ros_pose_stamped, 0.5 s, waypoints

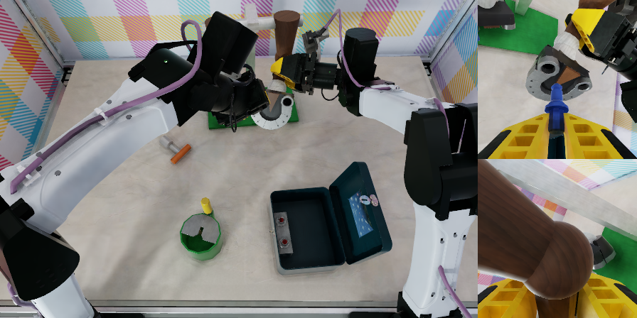R 528 -78 176, 28 95 -13, 39 -24 -89, 29. L 385 -23 234, 47 -44 -76, 12 -83 55, 12. Camera 1 -3 701, 49 2 -87, 0 -100 -2
right_pose: {position: {x: 0.5285, y: -0.0777, z: 0.1761}, orientation: {x: -0.749, y: -0.061, z: -0.239, w: 0.615}}
right_gripper: {position: 0.0287}
left_pose: {position: {x: 0.3848, y: -0.0229, z: 0.2342}, orientation: {x: 0.931, y: 0.127, z: 0.218, w: 0.265}}
left_gripper: {position: 0.0120}

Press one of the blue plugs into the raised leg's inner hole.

right_pose: {position: {x: 0.5285, y: -0.0777, z: 0.1761}, orientation: {x: -0.749, y: -0.062, z: -0.240, w: 0.614}}
right_gripper: {position: 0.0000}
left_pose: {position: {x: 0.3954, y: -0.0145, z: 0.2241}, orientation: {x: 0.935, y: 0.135, z: 0.223, w: 0.241}}
left_gripper: {position: 0.0000}
